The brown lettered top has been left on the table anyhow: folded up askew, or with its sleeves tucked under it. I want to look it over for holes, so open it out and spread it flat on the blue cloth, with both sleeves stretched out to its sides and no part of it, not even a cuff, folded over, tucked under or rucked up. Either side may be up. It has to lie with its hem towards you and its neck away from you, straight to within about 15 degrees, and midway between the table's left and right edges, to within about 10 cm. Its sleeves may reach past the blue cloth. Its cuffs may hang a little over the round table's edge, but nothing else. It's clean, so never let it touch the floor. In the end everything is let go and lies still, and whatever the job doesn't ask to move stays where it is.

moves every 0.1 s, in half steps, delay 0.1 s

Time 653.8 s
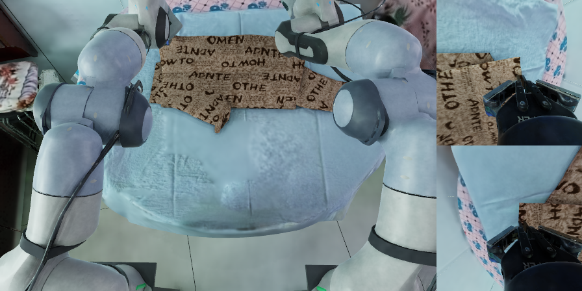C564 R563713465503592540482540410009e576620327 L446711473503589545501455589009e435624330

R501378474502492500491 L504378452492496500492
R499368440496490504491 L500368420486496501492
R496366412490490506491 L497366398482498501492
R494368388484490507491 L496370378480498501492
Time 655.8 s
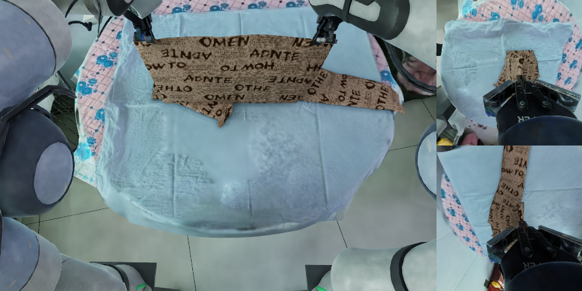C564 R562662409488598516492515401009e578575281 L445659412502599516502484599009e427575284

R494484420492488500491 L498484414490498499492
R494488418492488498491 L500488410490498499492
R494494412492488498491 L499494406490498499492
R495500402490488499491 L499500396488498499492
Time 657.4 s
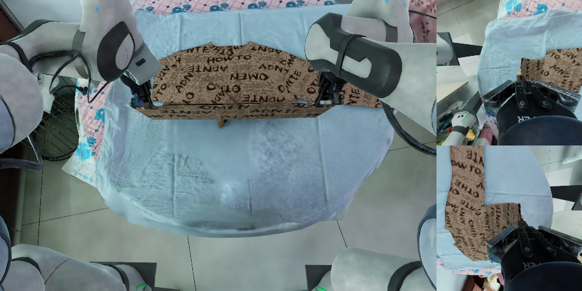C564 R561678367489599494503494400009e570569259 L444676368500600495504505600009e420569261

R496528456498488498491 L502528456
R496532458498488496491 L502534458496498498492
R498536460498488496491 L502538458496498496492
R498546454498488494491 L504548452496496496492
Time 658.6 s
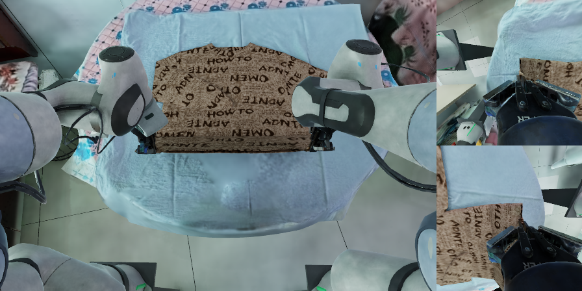C564 R560703345493598484508484402009e569569259 L443702346498599486505514599009e420569260

R507568472500488490491 L510574465496494494492
R507568476500488490491 L510574469496494494492
R507560482500490490491 L511566477496494494492
R505550490500490490491 L511558487496494496492
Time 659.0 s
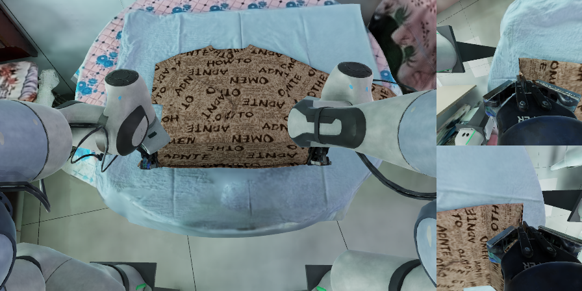C564 R560714339495598483510484402009e570570262 L443712339498599485505515599009e421569263

R506540498500492490491 L510548496496494496492
R506532502500492490491 L510540501496494494492
R506526504502494492491 L510532503496492494492
R506522506502494492491 L508528506496494494492
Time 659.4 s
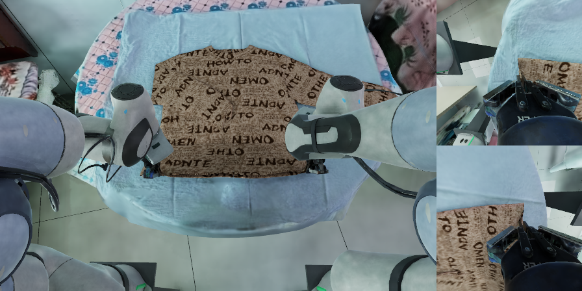C564 R560721336497598482511482402009e571570268 L443720336497599484505516599009e423570267

R504516506502494494491 L508522508498494494492
R504514506502494494491 L506520508498494494492
R504514506500494494491 L506520508498494494492
R504514506500494492491 L506520508498494494492
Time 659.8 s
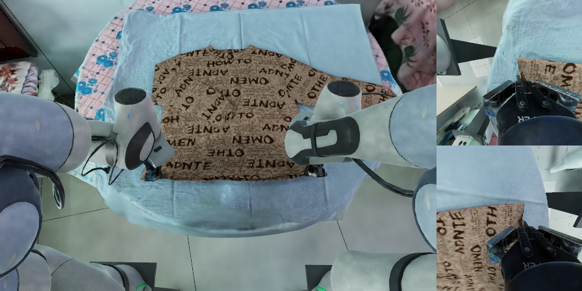C564 R560724336498598482511482402009e572571270 L444723335497599483505517598009e425570270

R504512508500494494491 L506518510498494494492
R504508510502494494491 L507512512498494494492
R504504510502494494491 L507508512498494494492
R505500512502494494491 L507504514500494494492
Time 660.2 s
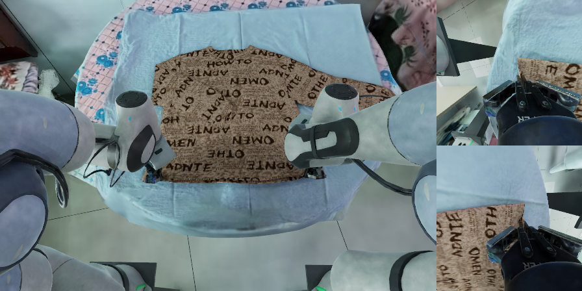C564 R560726335499598482511482402009e573572272 L444725334497598483505517598009e426571272

R505498512502494494491 L507502514500494494492
R505498512502494496491 L507502514500494494492
R505498512502494496491 L507502514500494494492
R502498510502496496491 L505500516
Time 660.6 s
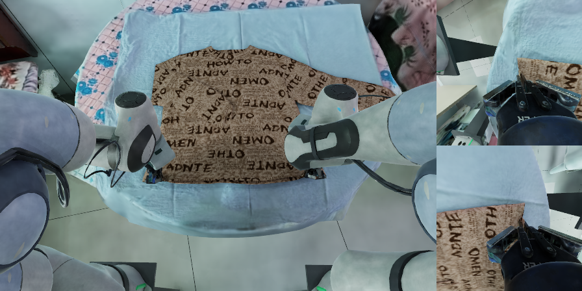C564 R560726335500598482511482402009e573572272 L444726334498598482504518598009e426571273

R502498508 L503498516
R500498506 L503498514
R498498504 L501498512
L500498508
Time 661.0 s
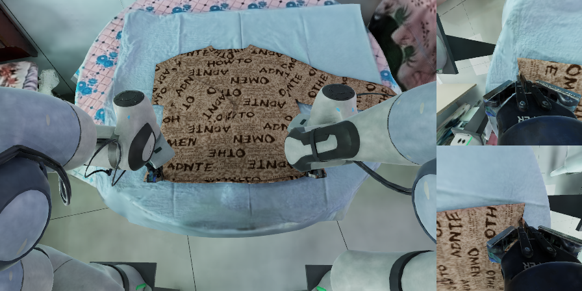C564 R561726336501599483512483402009e573572272 L445726335500598482504518598009e426571273

L500498504
hold
hold
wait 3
R500500498498498500533 L502500500500500500534
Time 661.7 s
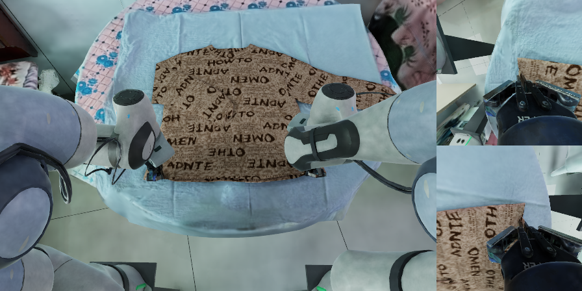C564 R561726337501599483512483402009e573572273 L444726336500598483503517598009e426571274

R500500498498498500533 L502500500500500500534
R500500498498498500533 L502500500500500500534
R500500502500500500521 L500500496498500502521
R500498504500500500509 L498502494498500502509
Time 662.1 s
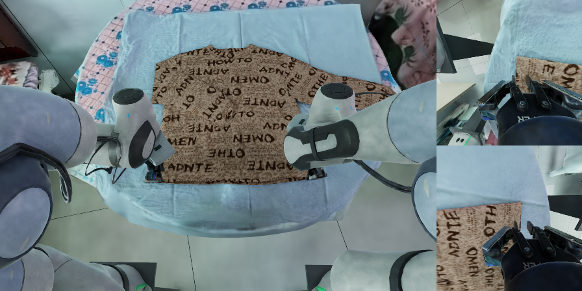C564 R561726336502598482513482402037e573572273 L445725337501599483503517599038e426571274

R502498504 L498502492
L498502494
L498502494
L500500496
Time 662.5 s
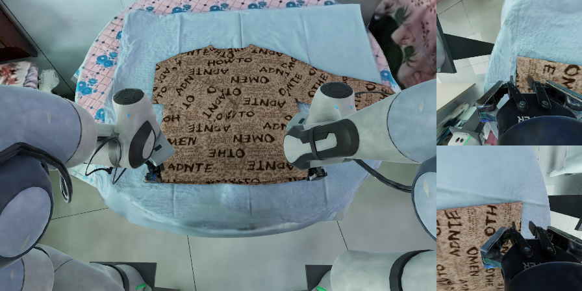C564 R561726336502598482513482402042e573572273 L445726336501598483502517598043e426571274

hold
hold
hold
R502490500 L500488500
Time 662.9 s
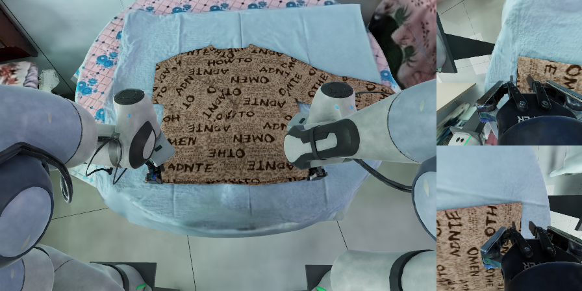C564 R561726336502598482512482402042e573572273 L445726336500598482502518598043e426571274

R502480502 L500478502
R506452504 L504452508
R510424505 L509426512
R516402505508506502500 L519416523504490500500
R520390503512512503500 L530416531508482500500
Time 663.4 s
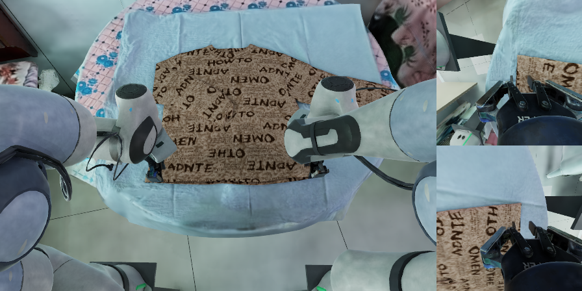C564 R562722337502598480512480403042e572571270 L446722337500598480501520598043e426571273

R526392499518520503500 L540436542508470502500
R530398495522524505500 L549460550508462504500
R529408489524528505500 L555478557508456504500
R531416482524528507500 L561490563506452504500
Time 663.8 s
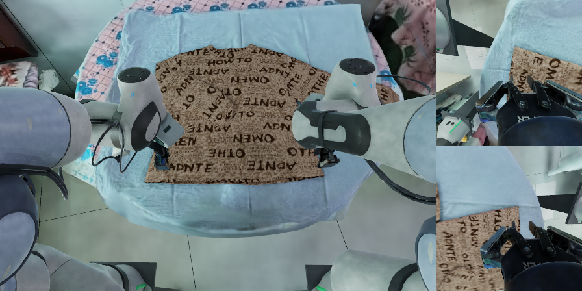C564 R566707340501599486502486401042e568569256 L452713343501599484485516598043e425570269

R529418481524530507500 L564498569506450504500
R529420483526532507500 L566506575504450502500
R527418483526532507500 L568510579506450502500
R525420485526534507500 L570510581506448502500
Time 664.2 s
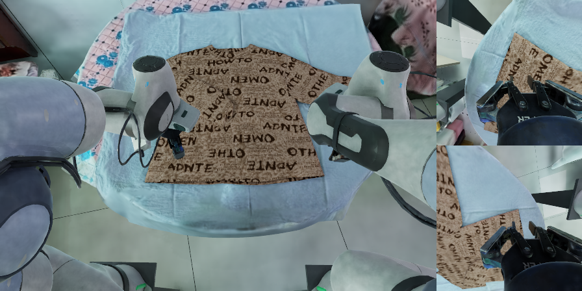C564 R573696341499600496489496401042e565570241 L461711352501599488461512591043e428571273

R525420485526536507500 L570510583508448502500
R525420485526536507500 L570508583508448500500
R525420487526536507500 L568508583508450502500
R525420487526536509500 L566506583508450502500
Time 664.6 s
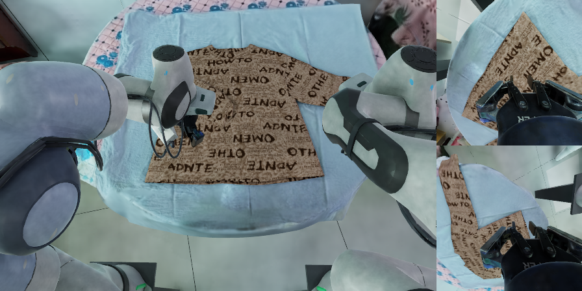C564 R578685341499600506475506403042e562573229 L471712361502600491437508577043e433574281

R523422487526536509500 L566506585508450502500
R521422489526536509500 L564506585510450503500
R521424489526536509500 L560506587510450503500
R521424489528536509500 L558506587510450505500
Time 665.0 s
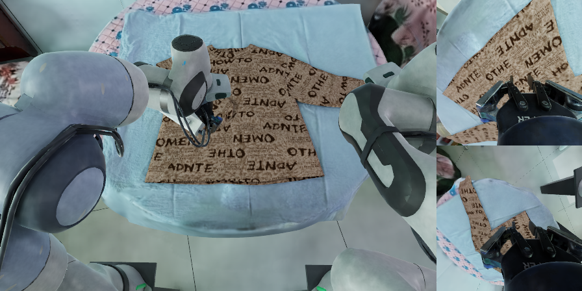C564 R584674341501599516459515410042e558578219 L481712371503600494419505558043e438578287

R519422489527532511500 L555514589508456506500
R517422489525528511500 L551522590506462506500
R507440490518520509500 L534522572504474506500
R502446494514514509500 L525530565504484506500
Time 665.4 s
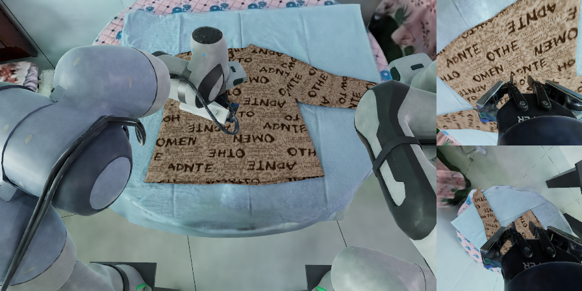C564 R590663341503597525447523418042e554582211 L492713381502600498407503538043e444583294

R498452496510510509500 L517530557502492504500
R496454498510508509500 L513530551502496504500
R496456500508506508500e485516485 L510526548
R496460500508504508500e485516485 L508522542
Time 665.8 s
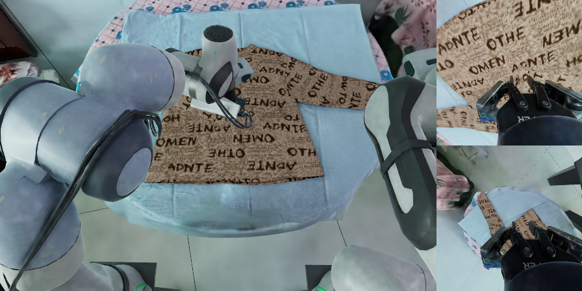C564 R592658341504596527444525421042e552584209 L496718387502600499406502533043e448588299

R494466498508504508500 L506516536
R492470498508502508500 L503512530
R490474497506502508500 L501510528
R488474497506500508500 L499508526
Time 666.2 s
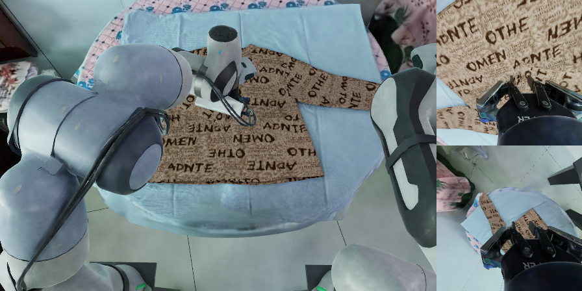C564 R593655341504596528442525422042e551584209 L498721390501600499405502533043e450591302

R490472499508500506500 L499510526
R490472499508500506500 L499510526
R490476497508500506500 L497508522
R490480497506500506500 L495504520
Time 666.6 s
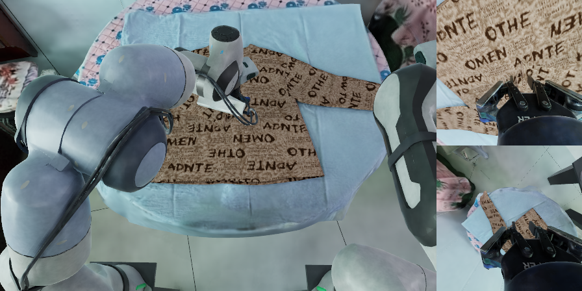C564 R594653341504596528442525422042e551584210 L500722391501600499405501533043e451593304

R490484497506500506500 L495500516
R488486497506500506500 L493498516
R488486497506500506500 L493496514
R488486497506500506500 L491498514
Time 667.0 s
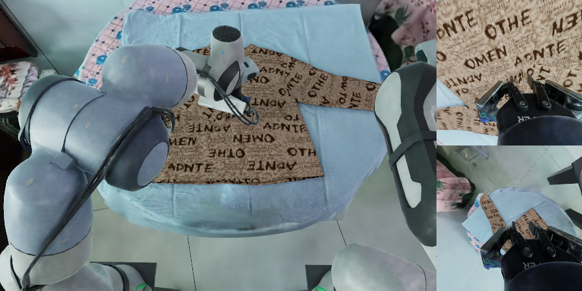C564 R594652341504596528442525422042e551584210 L500723392501600499405501533043e452594304

R488486497506500506500 L491498512
R488490499506498506500 L491500510
R492496498504498504500 L494502506
R494502500
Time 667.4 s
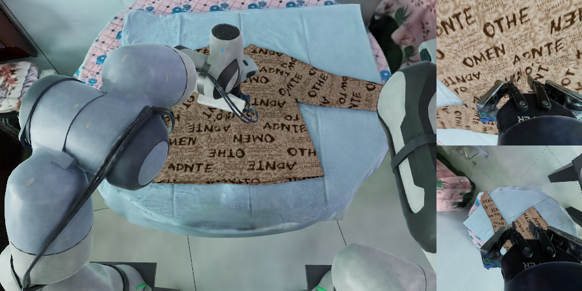C564 R593650340502595530441525423042e550586208 L499723393501600499405501532043e452594305

R496506500
R498508500
R500508500
R500508500
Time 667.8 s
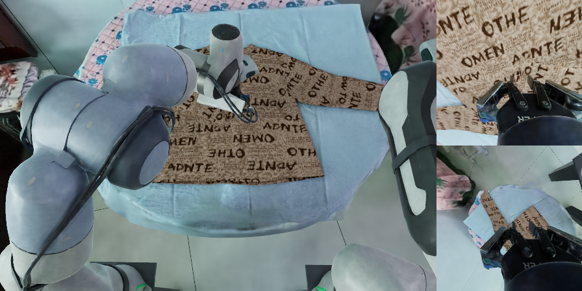C564 R592650340501595530441525423042e550586208 L499723394500600499405500532043e452594305

R500506500
hold
hold
R500498504
